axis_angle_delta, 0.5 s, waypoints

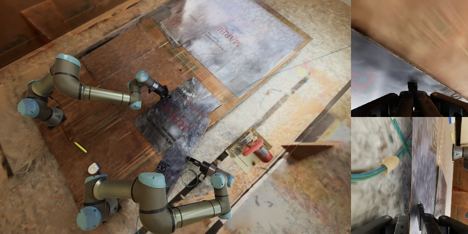R 617 -509 8, -32 83 -45, -17 42 89, 14. L 815 -42 22, 40 -44 -80, 74 67 0, 0. Camera 527 -471 1097, 19 23 -95, 77 -63 0

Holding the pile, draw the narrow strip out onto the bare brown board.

right position: -5.2 -3.8 0.0; rotation: -0.04 0.05 -1.00 3.3; gripper: 0.0
left position: -0.2 0.3 -0.6; rotation: 0.74 0.67 0.10 0.7
